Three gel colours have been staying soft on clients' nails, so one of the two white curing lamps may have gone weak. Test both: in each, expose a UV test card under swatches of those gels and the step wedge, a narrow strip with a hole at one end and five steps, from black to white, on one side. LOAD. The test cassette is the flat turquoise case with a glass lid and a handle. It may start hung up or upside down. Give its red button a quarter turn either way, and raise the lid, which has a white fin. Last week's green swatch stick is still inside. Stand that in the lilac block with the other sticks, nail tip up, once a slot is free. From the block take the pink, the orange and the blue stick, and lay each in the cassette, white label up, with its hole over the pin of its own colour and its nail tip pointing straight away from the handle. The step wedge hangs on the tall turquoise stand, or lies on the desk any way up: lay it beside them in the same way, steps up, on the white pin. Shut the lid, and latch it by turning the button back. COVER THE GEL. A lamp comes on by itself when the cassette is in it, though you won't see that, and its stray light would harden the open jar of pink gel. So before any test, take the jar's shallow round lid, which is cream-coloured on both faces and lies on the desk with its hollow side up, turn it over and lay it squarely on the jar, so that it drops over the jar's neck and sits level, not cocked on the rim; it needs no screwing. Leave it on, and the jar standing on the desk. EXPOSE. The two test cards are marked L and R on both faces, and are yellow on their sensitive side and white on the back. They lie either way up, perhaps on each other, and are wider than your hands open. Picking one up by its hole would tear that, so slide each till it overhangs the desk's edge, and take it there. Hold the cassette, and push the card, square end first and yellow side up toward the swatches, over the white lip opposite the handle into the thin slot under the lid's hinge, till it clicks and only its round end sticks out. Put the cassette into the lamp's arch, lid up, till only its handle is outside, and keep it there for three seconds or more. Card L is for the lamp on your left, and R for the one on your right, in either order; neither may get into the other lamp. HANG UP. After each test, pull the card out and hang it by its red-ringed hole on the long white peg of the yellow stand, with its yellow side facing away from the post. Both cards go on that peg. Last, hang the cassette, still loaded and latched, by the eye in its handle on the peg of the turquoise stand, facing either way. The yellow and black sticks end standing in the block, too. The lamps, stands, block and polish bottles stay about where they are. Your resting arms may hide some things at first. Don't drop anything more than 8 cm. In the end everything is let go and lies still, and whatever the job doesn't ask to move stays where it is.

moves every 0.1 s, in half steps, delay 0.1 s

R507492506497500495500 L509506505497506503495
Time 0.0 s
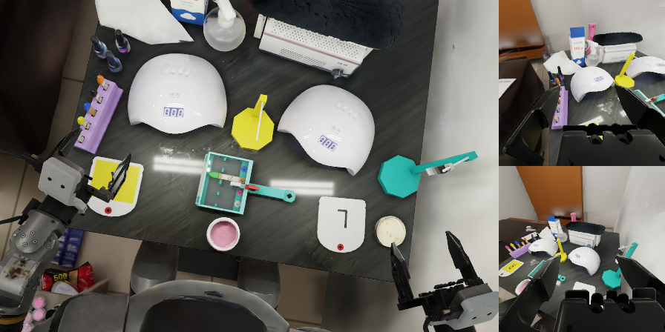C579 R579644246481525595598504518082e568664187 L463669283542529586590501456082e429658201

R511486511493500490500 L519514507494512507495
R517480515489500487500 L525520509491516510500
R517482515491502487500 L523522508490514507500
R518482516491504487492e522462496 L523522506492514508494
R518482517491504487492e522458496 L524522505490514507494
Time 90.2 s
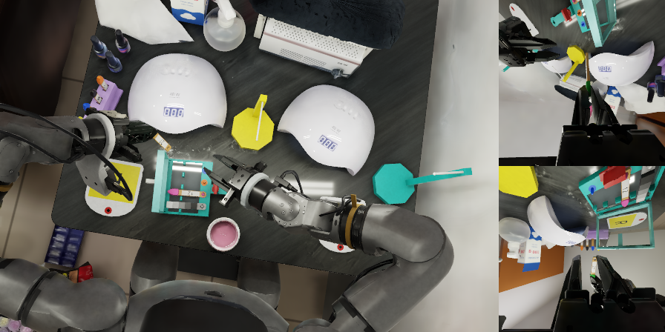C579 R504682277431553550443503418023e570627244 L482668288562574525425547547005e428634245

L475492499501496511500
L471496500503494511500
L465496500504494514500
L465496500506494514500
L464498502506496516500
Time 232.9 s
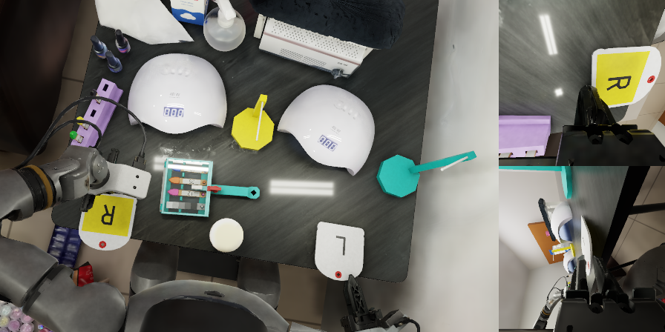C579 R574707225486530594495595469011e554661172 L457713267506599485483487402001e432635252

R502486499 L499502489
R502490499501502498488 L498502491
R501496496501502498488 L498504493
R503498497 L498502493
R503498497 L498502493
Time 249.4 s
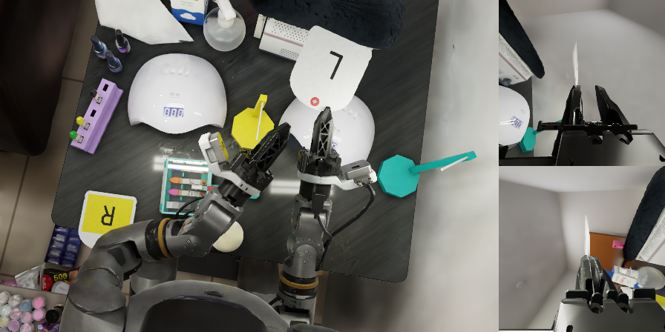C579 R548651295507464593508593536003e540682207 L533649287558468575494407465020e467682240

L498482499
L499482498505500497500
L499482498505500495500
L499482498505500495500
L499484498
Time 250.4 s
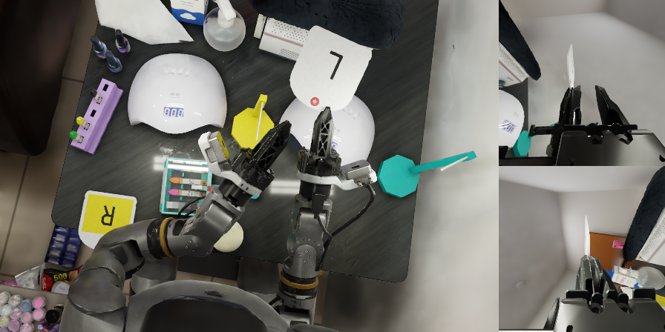C579 R548651295507464593508593536003e540682207 L533646287557466575492407464020e468682241

hold
R498498499e511500499
R498496499502500499498e532496498
R498498499e549494497
R502502499e544492498
R502506499e523496498
R504502499
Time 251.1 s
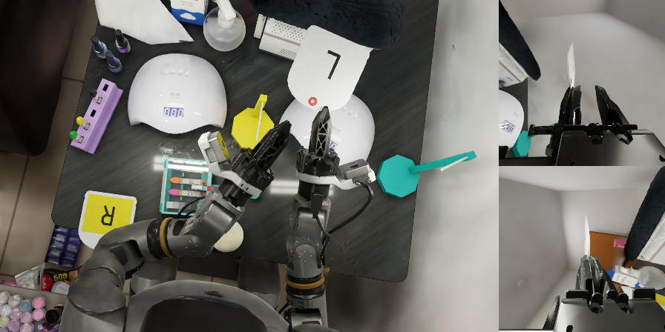C579 R547651295506463593508593537003e546681207 L532646287557466575492407464020e468682241

hold
R504500499
hold
hold
hold
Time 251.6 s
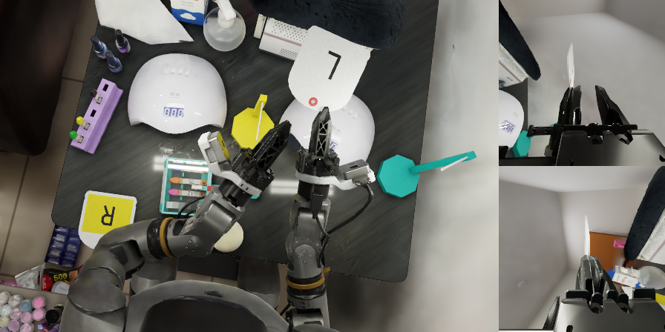C579 R547651295506463593507593537003e547681207 L532646287557466575492407464020e468682241

hold
L503512513
L506526524501500502500
L511538536
L512536539498502506500
L513520535
L516508532
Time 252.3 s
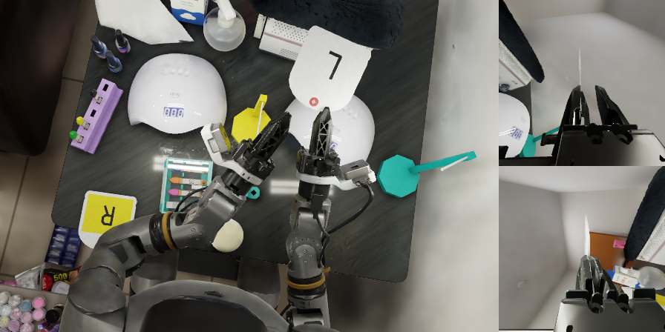C579 R548651294506463593507593537003e547681207 L534650292557465574493408462020e468681242

L511502522
L510500517
L510498517
L511494520
L510496517
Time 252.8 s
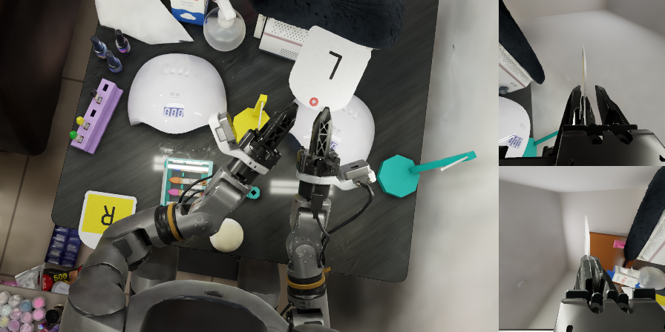C579 R548651294506463593507593537003e547681207 L536650296558466574493408462020e471680244

L507498512e511500497
L507498512e513500497
L506494514
L505496512
L504496509
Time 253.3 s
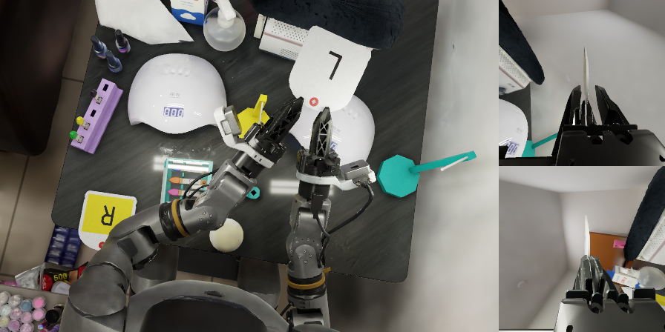C579 R548651294506463593507593537003e547681207 L538650298558466574493407463020e473679245

L504496507
L503496505502500501479
L503496505502500499479
L501498502500500500492
L501498502
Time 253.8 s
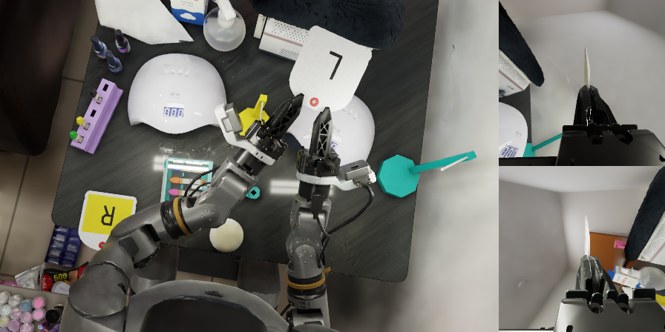C579 R548650294507462592507593537003e547681207 L538650299558466574493408463003e474679245

hold
hold
hold
hold
hold
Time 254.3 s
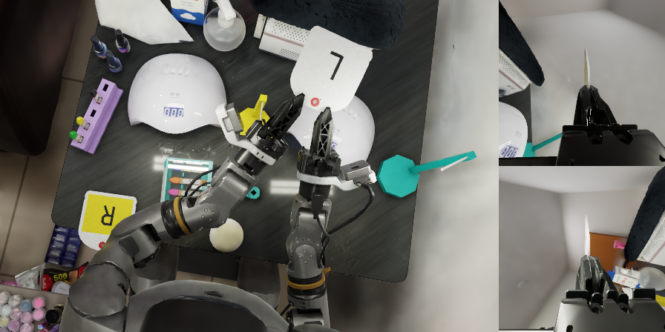C579 R548651294507463592507593537003e547681207 L539650299558466574494407463003e474679246

hold
hold
R500502500498500499518
R500500500498500499518
R500500500500500500512
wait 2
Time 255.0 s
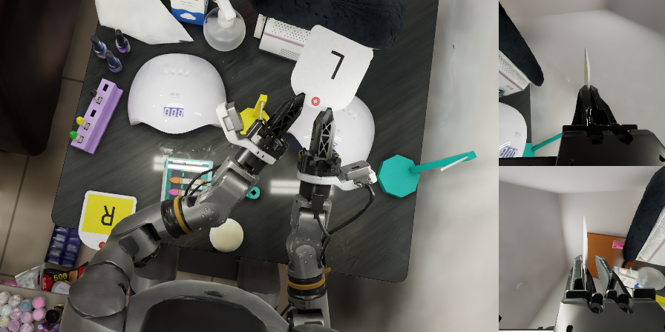C579 R548651294507464593507593536019e547681206 L539649299558466574493407463003e474679246

hold
hold
R499504489
R498508479
R496506476
R497504474
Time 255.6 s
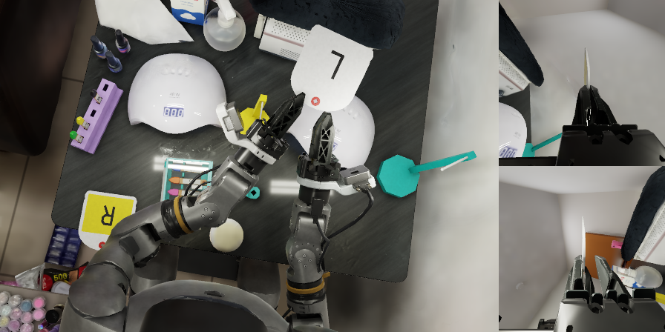C579 R548652292508464593507593535019e547680204 L539649299558466574493407463003e474679246

R495506472
R497506474
R490504485500494492500 L487504501507498506498
R484508491500490484500 L477506500513494512498
R481512493502486478500 L472506496518492516498e474508491
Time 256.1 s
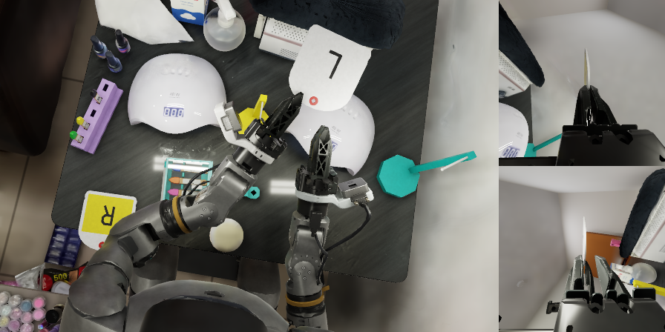C579 R548654288507464593508593536019e547680199 L538650300558466574494408462003e473679246

R487512494501490482500 L479500494518492511498e482508489
R487514494501490482500 L476500495519492514498
R489514495502490480500 L472500496520490516498
R487518494501488475500 L469504493522490517498
R491514495501490482500 L479502492515492513498
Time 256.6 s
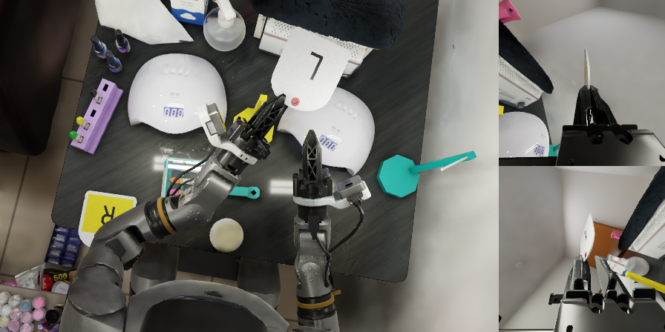C579 R543657286490462592520590539019e552678197 L531652300557464574508413451003e466680244

R491514495501490482500 L479502492517492513498
R491516493502490480500 L476502489518492516498
R488520492500488477500 L472506490522490519498
R493514496500492484500 L480502490517494513498
R493514496500490484500 L482502489517494513498
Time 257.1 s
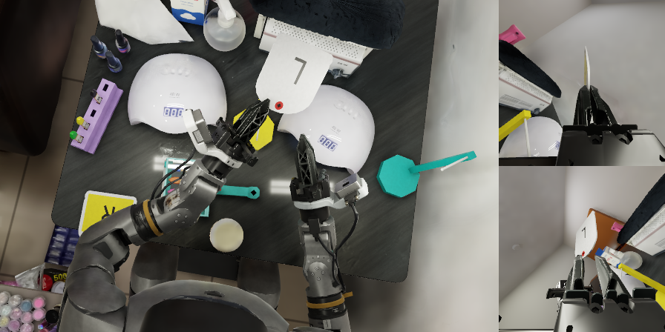C579 R540660285476464590529586542019e557676197 L526654298557461572521422441003e460680243

R491516493502488480500 L476504489518492516498
R490516493503486476500 L471506486522490519498
R493510496503492482500 L480502488515492513498
R493510496503492482505 L482502489515492513498
R491514495502488480505 L479504488518492516498
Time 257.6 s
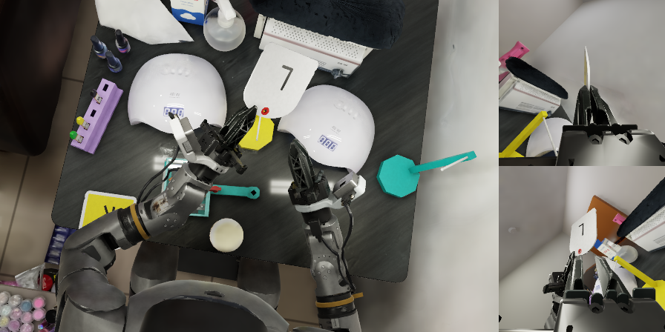C579 R537663283463468587537581546020e560674197 L521655296558459571532432434003e455679241

R489518495503486476500 L473508484521490520498
R495512496500490484500 L480502488515494514498
R495512496502490484500 L483502487515494513498
R493512496502488480500 L479506486518492516498
R491516495503486476500 L473510484521490520498
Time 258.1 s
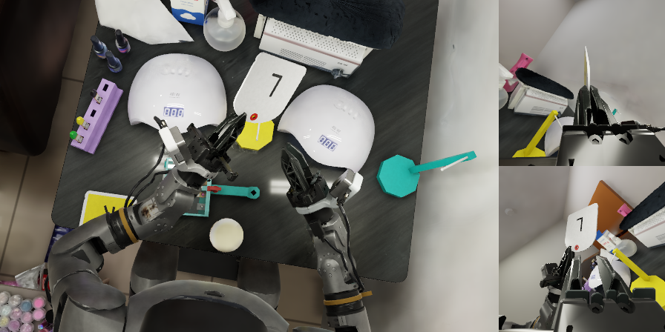C579 R534667282450473582544574551023e563672198 L517657293559458569542443429003e451679239

R495510496502492484500 L482504489515492514498
R497512497502492484500 L483504487515492514498
R495512496503488480500 L478506483518492516498
R493516494503486476500 L472508480521490520498
R499512498502492484500 L481502486515494514498
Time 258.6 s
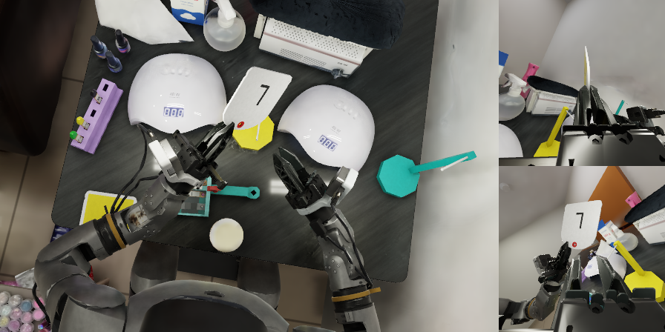C579 R531670280438480576549566557023e566670200 L512659290561458567552458426003e446678236

R499512498502492484500 L482502489515492514498
R497512497503488480500 L477504487518490516498e486498477
R493516496503486476500 L471508484521490520498e480496474
R499510498500492484500 L480502488517494515498
R499512498502492484505 L483500487517494515498
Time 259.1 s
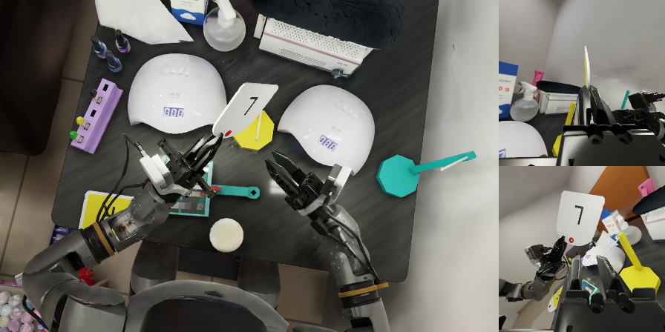C579 R529674279429489569552558563023e569668202 L508661286564458565560474424003e442676232

R499512498503488480505 L480504484518492516498
R497516497505486476500 L472510482521490520498
R501510498502492484500 L480504488517492515498
R501510498502492484500 L480508488516492517498
R499512498503488480500 L477510485518492517498
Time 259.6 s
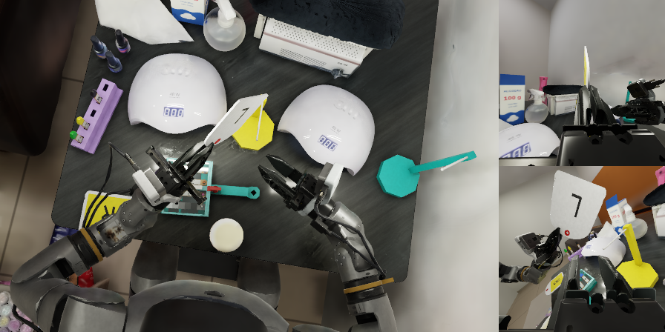C579 R527677277422498562552551568027e571667204 L505662283566458562564490424003e439675229

R499516498503486476500 L472512482519490522498
R502510501502492484500 L480506490515492514498
R502510501502492484500 L482506489515494514498
R500512500503488480500 L480506484518492517498
R498516499505486476500 L474514480518490524498
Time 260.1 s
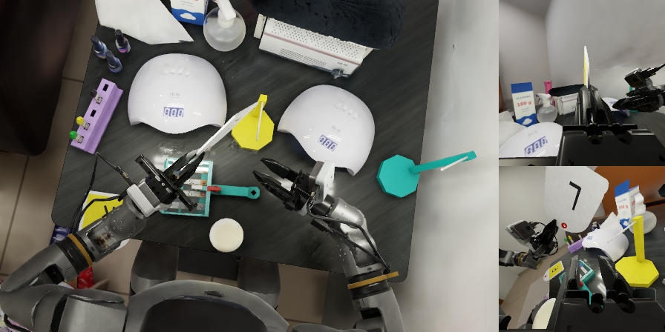C579 R525680275416508553551543575027e573665206 L501664279569459560567506426003e436673226

R502510501502492484500 L481508486514494516498
R502510501502492484500 L481506486515494514498
R502512501505488481500 L478508483518494517498
R500514500506486477500 L472516480519492522498
R504510501502492484500 L480510488514494516498
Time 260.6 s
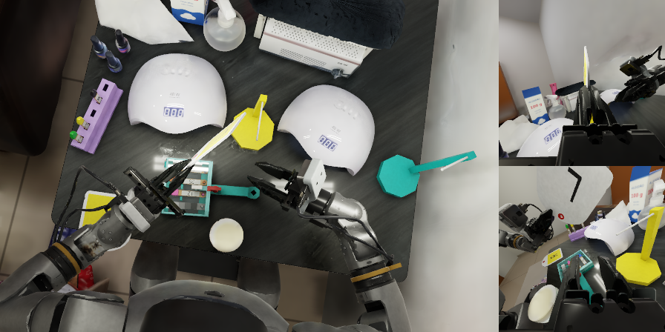C579 R523684274412520544548533581027e574663210 L497666275572462558568524431003e433670222

R504510501502492484500 L480510488514494516498
R500510500505488481500 L477512485515492519498
R498512499506486477500 L472514480519492522498
R501508502504492485500 L480510488514494516498
R501508502504492485505 L480510488514496516498
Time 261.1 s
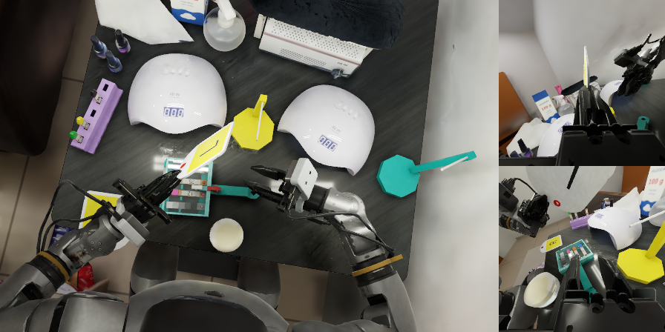C579 R521688272412532535543526586027e575662213 L493668271575464556567540437003e431667218

R501508502505488481505 L477514485515494519498
R500512500506486477500 L472516480518494524498
R504508501504490485500 L479510488514494516498
R502508501504490485500 L479510488514496516498
R501510502505490483500 L477514485515494519498
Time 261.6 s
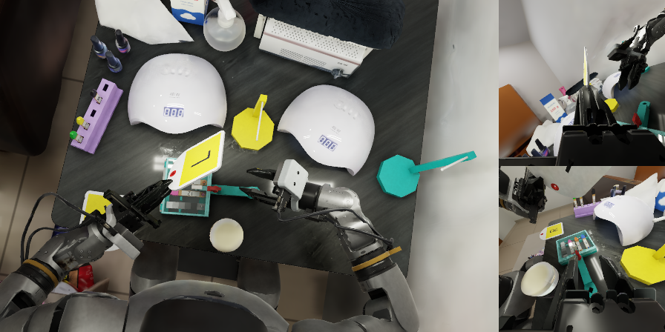C579 R520692270413542527537519591032e575661215 L490670268578467554562554443003e429665215

R501514502506488479500 L472516482517494521498
R503506505504490485500 L479512488512494516498
R503506505504490485500 L478512490512496516498
R501510502505488481500 L475514487515494519498
R500514500506486479500 L470516481517494521498
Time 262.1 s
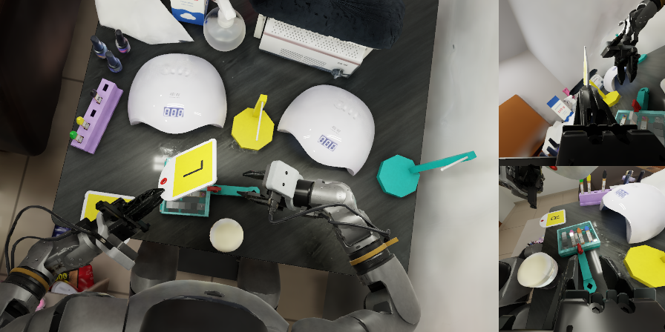C579 R519695269417553518529513595032e575660219 L486672264581471552555569453003e429663211

R501506502504490485500 L477512487512496516498
R501506504504492485500 L477512487512496516498
R499508504507490483500 L473514486514494518498
R499512504508486479500 L470518481516494523498
R500506506506490485500 L477512487512496518498
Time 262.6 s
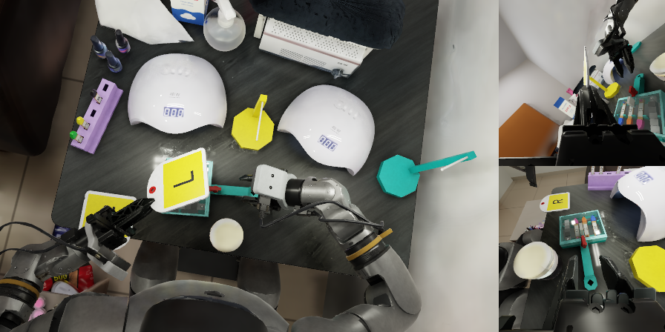C579 R518699267424564510520507598032e575659223 L482675260583476550546581462003e429662207

R501506504506490485500 L475512487512496516498e508502479
R499508504504488485500 L471514486514496518498e511502476
R497510503507486481500 L467518483515494521498
R498506506506490487500 L475514487510496517498
R502500507504496493500 L473512486510496517498
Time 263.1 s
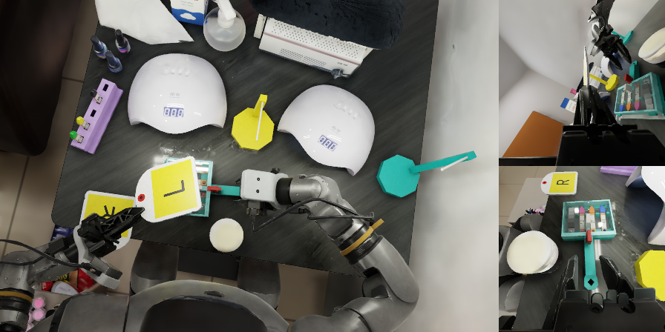C579 R517703265432573504509503600032e574658226 L478677256586481548535590473003e431663202

R503494511 L469514483514496518498
R503492513 L466516480515496521498
R502490515 L473514484510496517498e495484488
R502490515 L473512484510496517498e493478490
R503490513 L475510487512496516498
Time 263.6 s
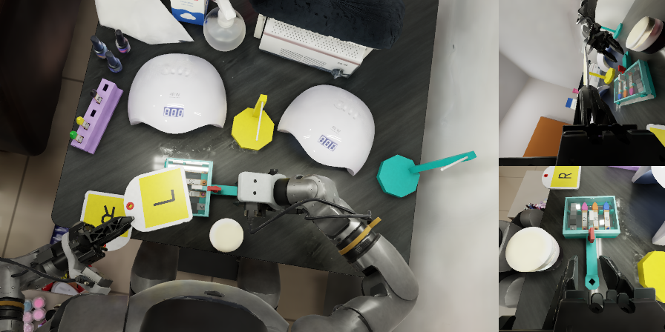C579 R517703265434575503507502600032e574658227 L473680253587487547523596483003e432662199

R502494509 L473512486514496516498
R502496507 L473510486512496516498
L478508490507496512498
L480506490507496512498
L480506490507496510498
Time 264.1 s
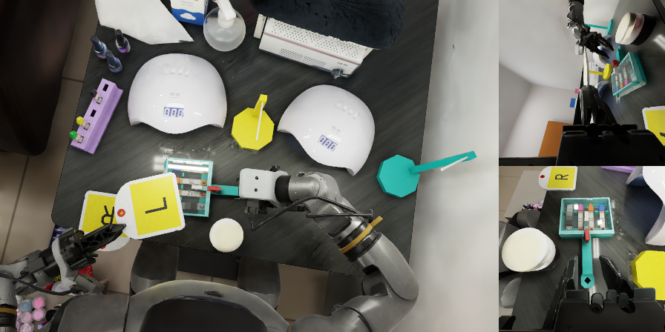C579 R517702266434575505508501600032e574658227 L470681250588492546513599493003e431660197

L478506490507496512498
L480506490507496510498
L480506490506496510498
L482506491506496510498
L482504491504496509498
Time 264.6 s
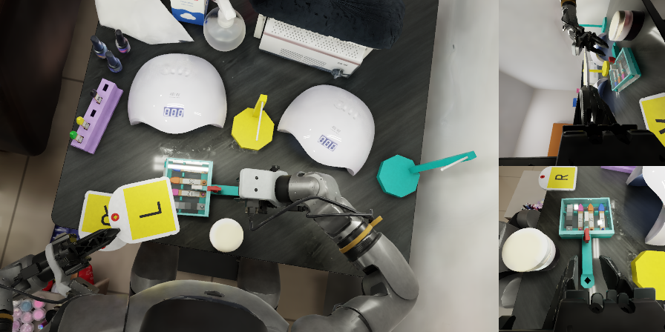C579 R517702266434575505508501600032e574658227 L467682248589495546506600499003e431658196

L483504493504496507498
L483504493504496507498
L484504491504496507498e490476497
L482504491504496507498e488472497
L486502492505496505498
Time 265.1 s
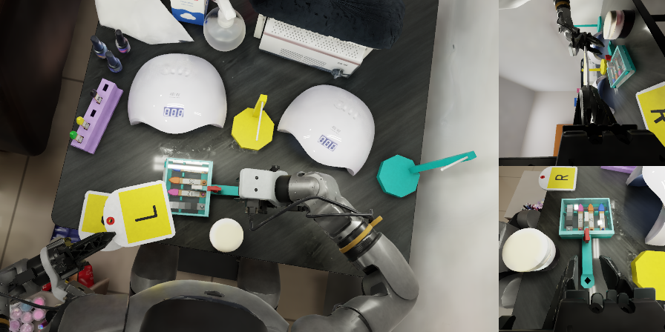C579 R517702266434575505508501600032e574658227 L465683247589499545500600503003e431656195

L485500496505494504498
L483504493503496505498
L482506489502496507498
L482506489502496509498e490474499
L484504491500496506498e489472501
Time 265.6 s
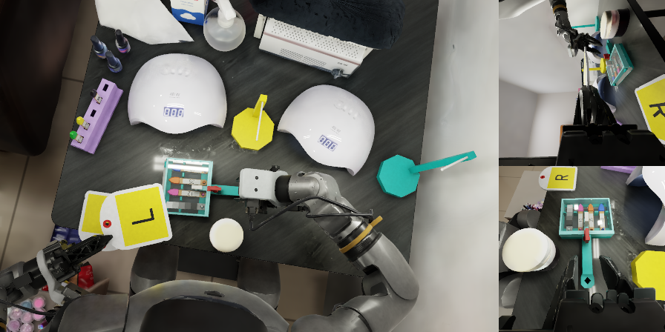C579 R517702266434575505508501600032e574658227 L464684246589500546496600508003e430654195

L488500497
L490500499
L490500499
L490500497
L490500497
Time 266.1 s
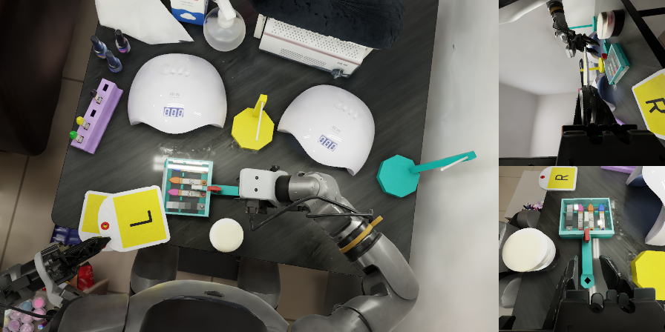C579 R517702266434575505508501600032e574658227 L463684245589501546494599509003e429651195

L494498498
L496500501
hold
hold
hold
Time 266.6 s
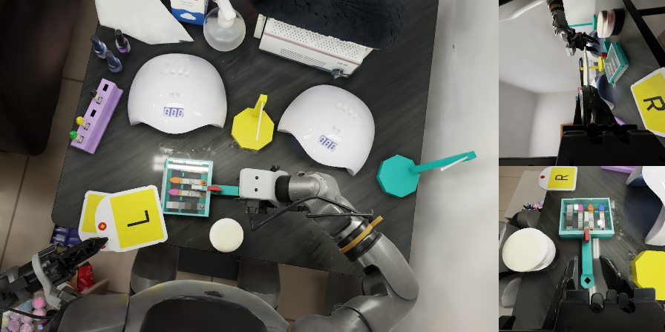C579 R517702266434575505508501600032e574658227 L462684245588501547495600508003e429651195

hold
R498508499
R496516499
R496522499
R495524496501498498500
R497522497
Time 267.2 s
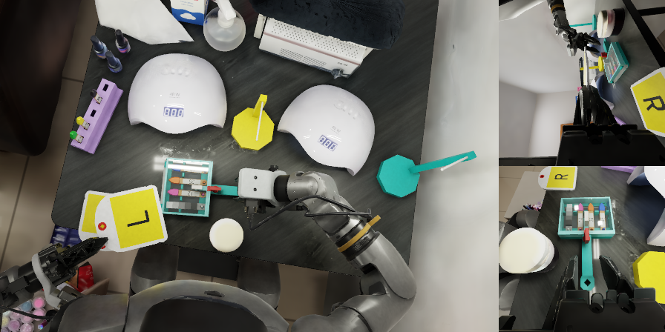C579 R517704267433574504508501600032e573658228 L462684245588501547495600507003e429651195

R497520495
R497520495
R495518495
R495518495501498498500
R497514495
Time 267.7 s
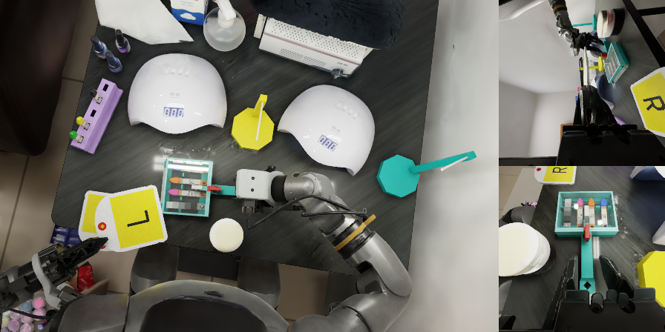C579 R516707267434575505507500600032e572660228 L462684245588501547495600507003e429651195

R497514495
R495516495
R495516495
R495516495
R495516495
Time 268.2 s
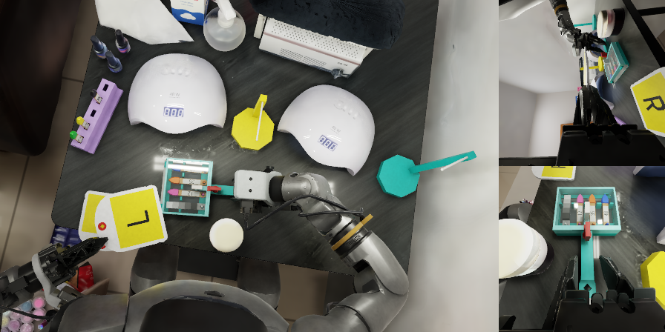C579 R516709267434575505507500600032e571661228 L462684245588501547495600507003e429651195

R495516495
R495516495
R497514495
R498512493
R498510493
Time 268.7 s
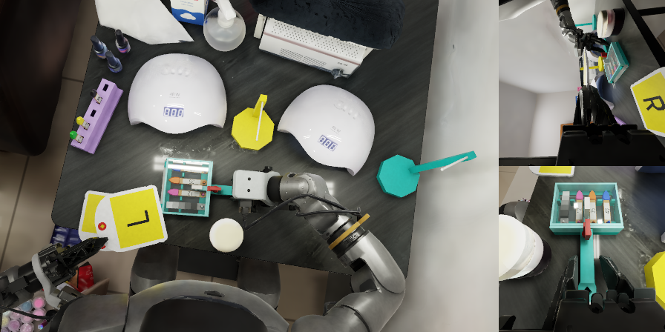C579 R515711267434575505507500600032e570662228 L462684245588501547495600507003e429651195

R496508493498500499468
R495506495498500499468
R495506495498500499482
R498506493498500499483
R498506493498500499483
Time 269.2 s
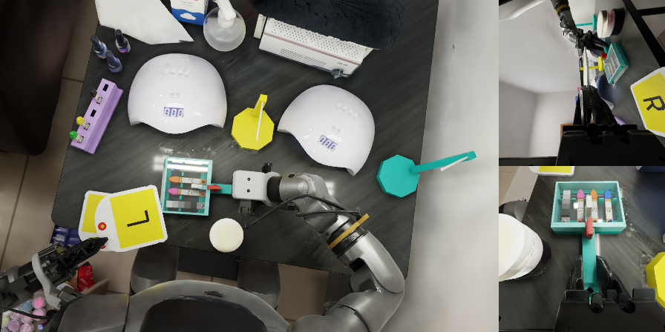C579 R515711267434575505507500600018e570662228 L462684245588501547495600507003e429651195

R497506495
R499506496
R499506496
R501506496
R502506494
R502506494
R502506494
R501506496
R501506496
R502506494
R502506494
R501506496
R501504496
R502506494498500499514 L495496509501504504498
R502506494 L492494521500508506498
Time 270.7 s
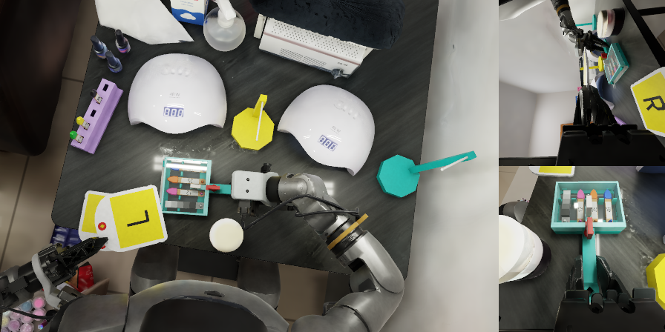C579 R515712267434575505507499600019e570662228 L462684245588501547494600508003e428651195

R501504496 L488492528500510508498
R499496504502500501491 L491494518498506506498
R499496504502500501490 L491494518498506506498
R499496504502500501495 L490494522500508506498e483484533
R499496502 L488492530500510508498e480480542
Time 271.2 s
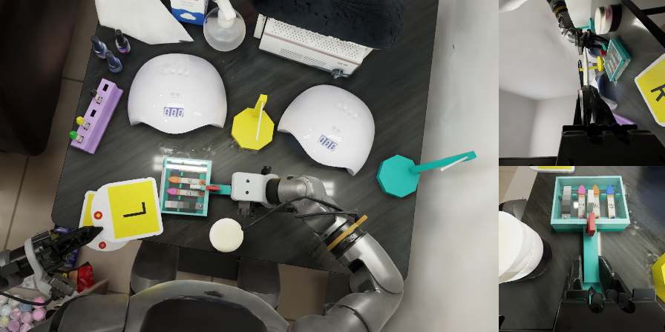C579 R515713266435576505508500600022e570662228 L460683250591506541489599509003e425649201

L488492528500510508498
R499498502 L488490528500508508498
L492494521498506506498
R501500502500500500478 L492492521498506506498
R502500501500500500478 L491490525500508506498
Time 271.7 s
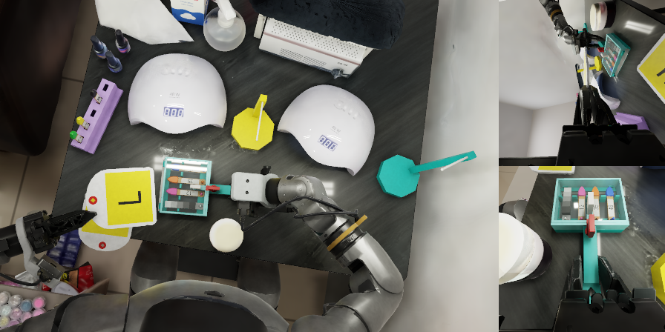C579 R515712266434575505507500600020e570662228 L458681256593513533483598511003e422646209

R502502501500500500483 L488490528498510508498
R500502500500500500483 L488490528497508510498
R500500500500500500483 L487492525497508512498
L487490523497508512498
L487490525499508512498
